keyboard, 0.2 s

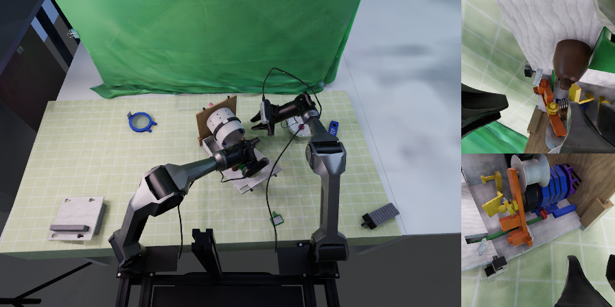R 101 877 633, -75 65 8, -6 -19 98, 28. L 41 854 497, -1 85 53, -83 29 -48, 19. Camera 934, 0 87 49, 100 0 0

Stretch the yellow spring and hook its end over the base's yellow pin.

R> x1 L> x1
